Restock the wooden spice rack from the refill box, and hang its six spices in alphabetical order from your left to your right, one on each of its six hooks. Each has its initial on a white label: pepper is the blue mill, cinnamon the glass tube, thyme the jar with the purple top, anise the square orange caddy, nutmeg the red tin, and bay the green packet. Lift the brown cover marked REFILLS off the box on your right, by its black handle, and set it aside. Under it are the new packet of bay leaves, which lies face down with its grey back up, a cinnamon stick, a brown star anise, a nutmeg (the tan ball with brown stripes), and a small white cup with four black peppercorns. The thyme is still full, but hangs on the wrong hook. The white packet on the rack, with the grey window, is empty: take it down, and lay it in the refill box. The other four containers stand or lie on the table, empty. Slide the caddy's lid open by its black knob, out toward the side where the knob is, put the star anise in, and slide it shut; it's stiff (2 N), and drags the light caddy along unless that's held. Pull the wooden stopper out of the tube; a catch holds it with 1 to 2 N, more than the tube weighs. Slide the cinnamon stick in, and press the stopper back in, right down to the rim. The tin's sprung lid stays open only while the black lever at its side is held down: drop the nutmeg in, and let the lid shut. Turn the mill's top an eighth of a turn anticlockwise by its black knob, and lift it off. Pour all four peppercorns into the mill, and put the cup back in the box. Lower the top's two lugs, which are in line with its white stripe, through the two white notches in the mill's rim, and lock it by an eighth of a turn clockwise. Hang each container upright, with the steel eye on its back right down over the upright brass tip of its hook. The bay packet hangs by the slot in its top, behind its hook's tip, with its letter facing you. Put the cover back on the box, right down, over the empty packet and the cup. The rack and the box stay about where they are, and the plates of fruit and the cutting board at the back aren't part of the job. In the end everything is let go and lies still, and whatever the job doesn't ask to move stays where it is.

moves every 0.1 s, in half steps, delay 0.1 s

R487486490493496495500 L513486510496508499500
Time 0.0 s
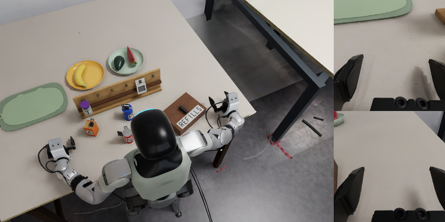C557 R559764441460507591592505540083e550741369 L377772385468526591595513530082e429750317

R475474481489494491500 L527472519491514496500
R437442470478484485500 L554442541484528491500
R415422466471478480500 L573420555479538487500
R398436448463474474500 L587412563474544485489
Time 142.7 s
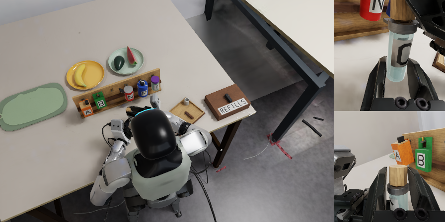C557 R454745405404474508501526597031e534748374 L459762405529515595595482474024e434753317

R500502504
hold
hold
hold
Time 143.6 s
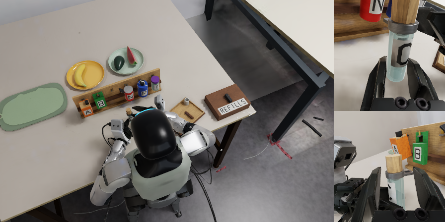C557 R460747406402480508503525597039e539746374 L459762405529514595595482474024e434753318

R512492496503492450500 L495498502504498517490
R507492499504492443500 L491494507507498535490
R504494500505492439500 L490488509511498548490
R504496500504492437500 L487488510513498559490
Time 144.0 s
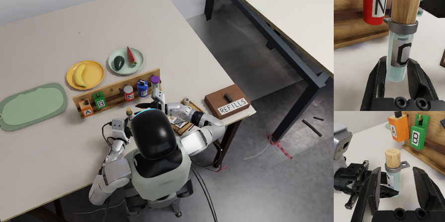C557 R462745406401511503505519598039e546734380 L457761406526515595597496475024e433753318

R506498500505492435500 L485490509514496562490
R508504501504494432500 L483490510513496564490
R511506504502496432500 L483490510513496564490
R515508506502498430500 L483490510513494564490
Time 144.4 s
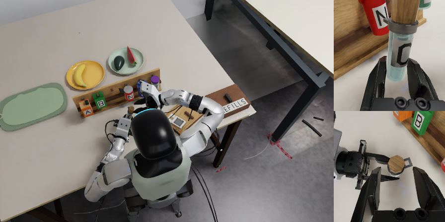C557 R461742406412547498503510599039e542720390 L454759408518516597591534477024e429750321

R518508509502498430500 L483490510514494562490
R519506512502498430500 L480488511514494562490
R520506515504500432500 L478488511514494562490
R521504517502504441500 L481488510512494555490
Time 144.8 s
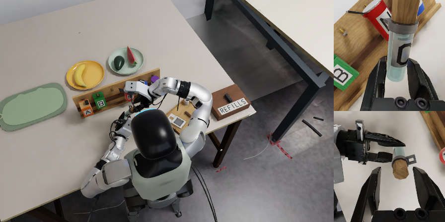C557 R461740405437578496498504600039e530707396 L452758410511513599573567483024e426748324

R521504522505506450500 L484490508512496546490
R518502520503506467500 L486492507508496533490
R514500519503506477500 L487494506507496525490
R508498516503506488500 L488498504503496514490
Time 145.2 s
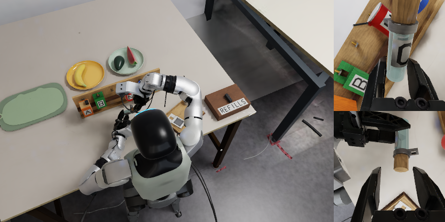C557 R463741405459591497497502600039e519698397 L450756411508510599555582488024e425747326

R503496514502506494500e495484496 L488498502503496508490
R502496512e501488496 L490498503502496505490
R501494509 L490498503
R500494511 L492498503
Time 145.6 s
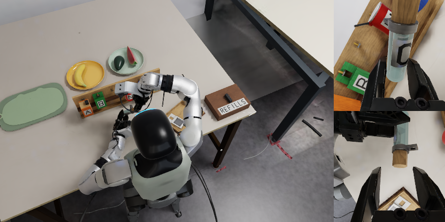C557 R464741406466594497498503600039e517696396 L450756411507509599551585489024e424747326

R500492511503504503500 L492496503
R499492508 L492498503
R499494504 L495498502
R499496502 L497498501
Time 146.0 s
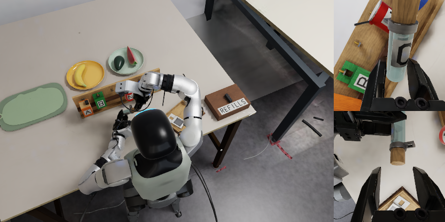C557 R464741407465594498499502600039e517696396 L449756411506509599550586490024e424747326

hold
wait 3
R492522503500504500500
R487544506500508500500
R483552504498508499500
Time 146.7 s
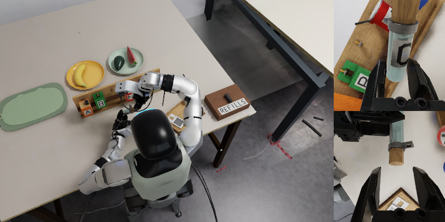C557 R464743408464593499501501600039e517697396 L448756412505508600550586490024e424747326

R484544502
R489526500
R496512500
R498504499500500500461e498492499
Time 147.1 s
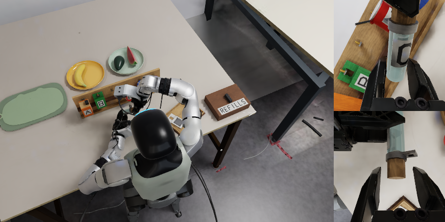C557 R461749408464593499503502600039e515702397 L449756412505508600550586490024e424747326

R499504497498500499461
R500506496499500497476
R501506498499500497479
R501504498501500498479
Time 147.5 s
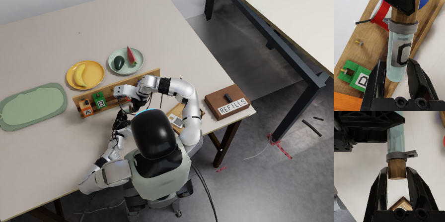C557 R461749408464593500503502600022e514701397 L448756412504508600550586490024e424747326

R501504498500500500479
R510498497
R518492499
R528486500
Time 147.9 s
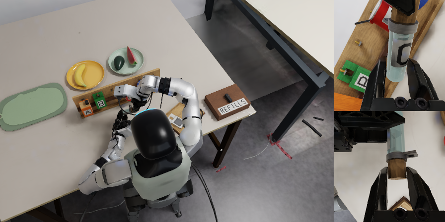C557 R462749408464593499504502600022e515700397 L449756412505509599550586490024e424747326

R532484500 L496502500
R537464493502488494490 L491504501
R538446487504474491490 L494504500
R525434482509460489490 L498504499
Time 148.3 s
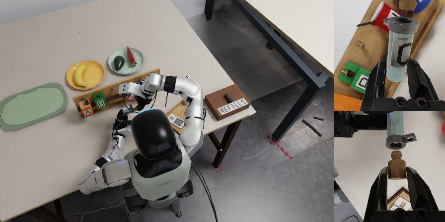C557 R467744408465594499501501600022e520697396 L449756412505507600550586491024e424747326

R515438478510452487490
R515450480509460493490
R520462482506470502490
R525480482500488517490
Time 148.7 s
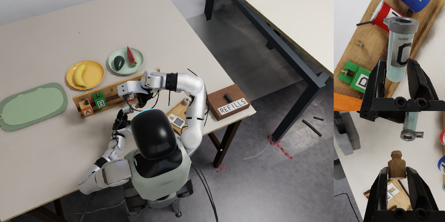C557 R469734404470595496477497597022e521687393 L449756412505508600550586491024e424747326

R525492480498498527490
R527506476491512539490
R525514476490520546490
R518524477489524549490
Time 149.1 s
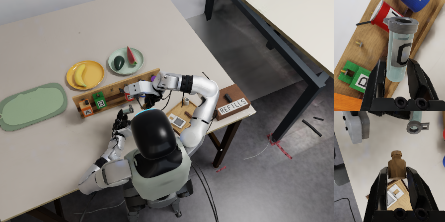C557 R476733402458590494477496597022e534690392 L449756412505508600550586490024e424747326

R509530478491524550490
R493544484493524545490
R481554493496522542490
R466574504498520532490
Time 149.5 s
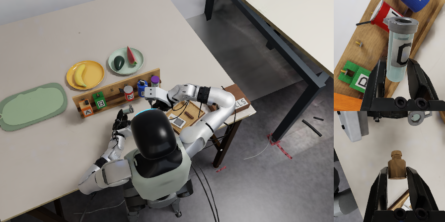C557 R480743399433574499499501600022e550700385 L449756412505508600550586490024e424747326

R460592514501520524490
R452604522505518515490
R454610529505520509490
R465594527505516504490
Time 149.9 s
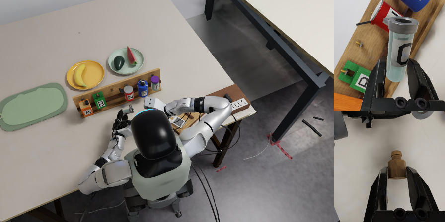C557 R473758400424565504509504600022e549711387 L449756412505508600550586490024e424747326

R479578524506512502490
R491556516504506501490
R498542510
R501522503
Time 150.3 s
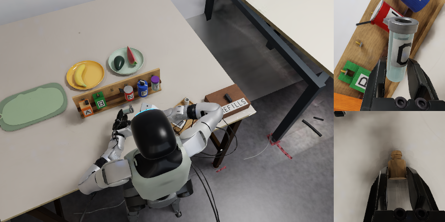C557 R468774404424563512518503598022e543723389 L449756412505508600550586490024e424747326

R501508498
R500502496
R500502496
R500502496
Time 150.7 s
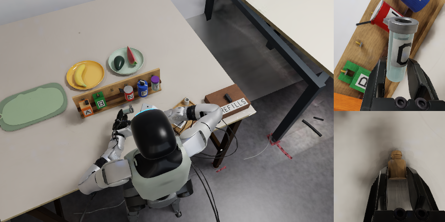C557 R468776405423563513518501598022e542724389 L449756412505508600550586490024e424747326

R500502496
R500502494
R500502496
R500502496
R500502496
R500502496
R501502496
hold
R501500496500500500514
R501500498500500500513
R500500500500500500510
R497494507
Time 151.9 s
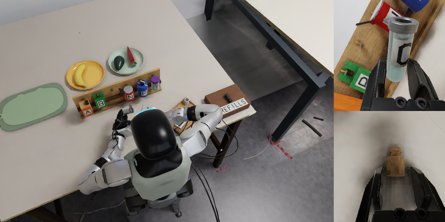C557 R469777403424564512517503598033e542724389 L449756411505508600550586490024e424747326

R497494507
R497494507
R509474506
R519454501
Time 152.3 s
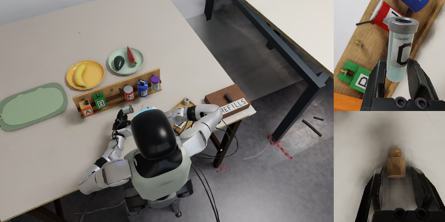C557 R469776404424563513518502598033e543723388 L449756411505508600550586490024e424747326

R555440496498510499500
R586438496496520499500
R614452501494532498500
R620466501493536501500
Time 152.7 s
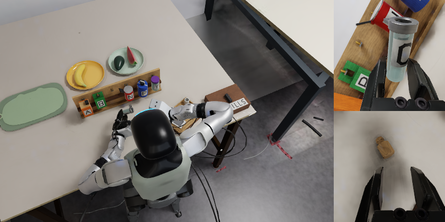C557 R482767406427565521527500596033e552713383 L449756411505508600550586490024e424747326

R627482506495540502500
R630490509497542503500
R632504510496542500495
R635514514496542500495
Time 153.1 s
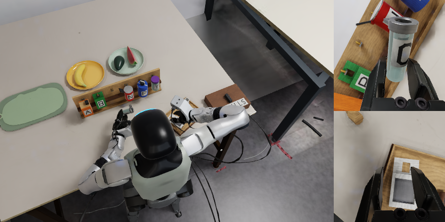C557 R503764408434566536548500588033e560701371 L449756411505508600550586490024e424747326

R623524515496540499500
R611532513497536497500
R585528508497526497500
R569524506497520497500
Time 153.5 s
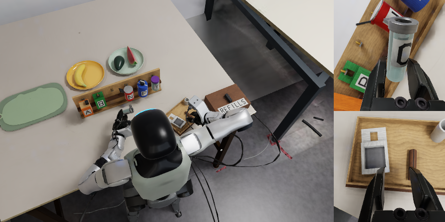C557 R524767410443566549567502575029e561697367 L449756411505508600550586490024e424747326

R541516499497512497500
R527512498497508497500
R517510494497506497500
R517510494495506496500
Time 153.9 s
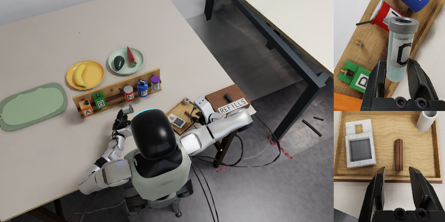C557 R529768412446566552570502571029e561698367 L449756411505508600550586490024e424747326

R516510493495506496500
R516510492494504498500
R513508494
R512504498
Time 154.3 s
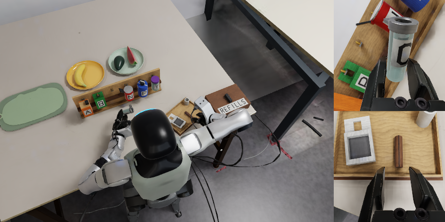C557 R530769411447567552571502570029e561698367 L449756411505508600550586490024e424747326

R504500500
hold
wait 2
R493518512
R484534524
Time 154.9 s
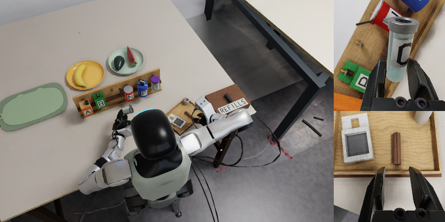C557 R530770411447568551571503570029e561699367 L449756411505508600550586490024e424747326

R478538528
R481532527
R488518519
R494508509
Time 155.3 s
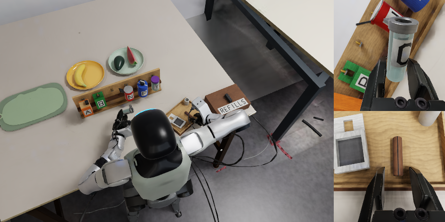C557 R527775414447567551572504570029e561705370 L449756411505508600550586490024e424747326

R500504500499500497471
R498504499499498497471
R495504496498498499485
R495504496498498499489
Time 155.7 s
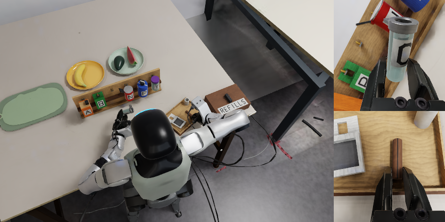C557 R527776416448567553573502569013e561706371 L449756411505508600550586490024e424747326

R495504496498498499489
R497504497498498499489
R497484497
R499466497
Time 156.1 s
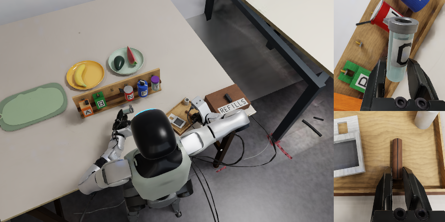C557 R527776416449568552572501569013e561705371 L449756411505508600550586490024e424747326

R484446498499494497490
R464432503501490496490
R427430494494474487490
R398434487487462478490
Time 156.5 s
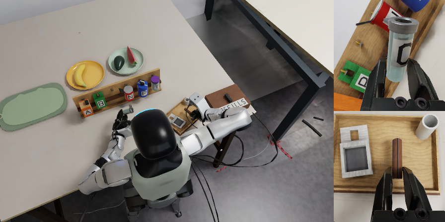C557 R524767416449571548568499573012e560699369 L448756411505508600550586490024e424747326

R380436482486454471490
R383440479484452465490
R386438478485452464490
R393436481485456462490
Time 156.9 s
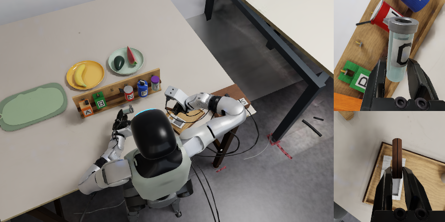C557 R501756412449582525541497591012e555699376 L448756411505508600550586490024e424747326

R400438486487460462490
R404440487486462464490e356472578
R414452493488470471490
R425464504492478477490
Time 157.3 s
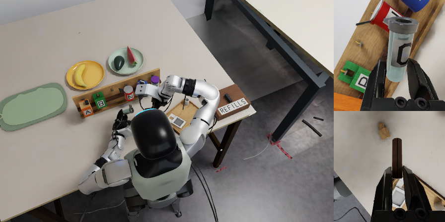C557 R480745407464593504510500600012e534700394 L448756411505508600550586490024e424747326

R444484512497490490490
R455500514
R472500510e479490498
R480492507504500506490e489486496
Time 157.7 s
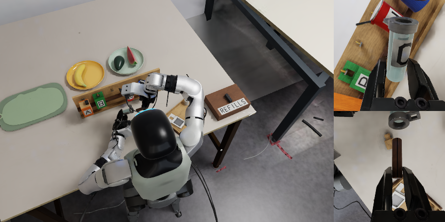C557 R472745407474596498503503600012e520696396 L448756411505508600550586490024e424747326

R486488503
R486488503502498505490
R486486503502498505490
R486486503503498508490
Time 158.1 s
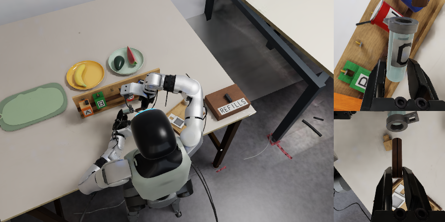C557 R472745408474597498504503600012e519695396 L448756411505508600550586490024e424747326

R488490502502498505490
R492492499
R496494499
hold
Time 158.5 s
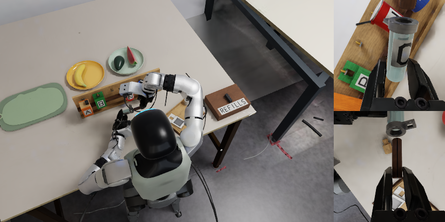C557 R470744408472596499503501600012e519695396 L448756411505508600550586490024e424747326

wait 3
R494502500499498502490
R487506499497496503490
R491506501
R499506504
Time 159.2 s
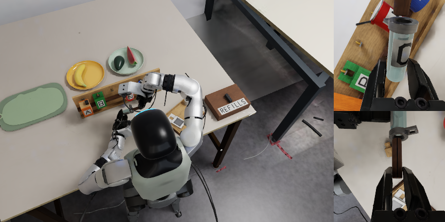C557 R468744407470595497501503600012e518695396 L448756411505508600550586490024e424747326

R499506504
R496508505
R494510504
R494510504
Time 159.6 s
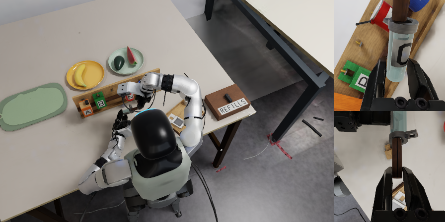C557 R467744408470595497501503600012e517695396 L448756411505508600550586490024e424746326

R497510503e494492498
R497508501e497492497 L504496501
R500506500 L506496502
R500504500 L506496502
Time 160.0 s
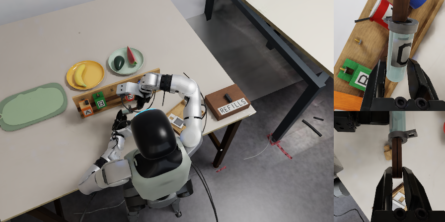C557 R467745408470596497501503600012e516694396 L448757411504509599549586490024e424746326

L506494502
L504494501
L504494501
L504494501
